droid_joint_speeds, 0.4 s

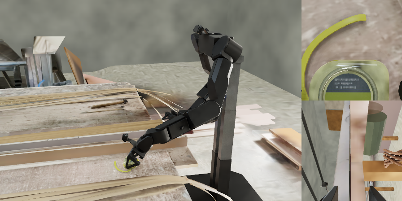R joints 21 4 17 -71 -88 39 1, 389 -89 -3, 94 33 -1, -1 1 -100, 29. L joints 33 -34 -13 41 25 -37 -37, 659 420 31, 53 -21 -82, -37 -93 0, 99. Torso joints 0. Base. Camera 778 1683 803, -16 -93 -34, -99 17 0

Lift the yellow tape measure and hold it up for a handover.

[0.17, 0.06, -0.03, -0.05, 0.00, 0.12, 0.00, 0.70, 0.02, 0.01, -0.02, -0.06, -0.03, -0.01, 0.06, 0.13, 0.000, 0.000, 0.000, 0.000]
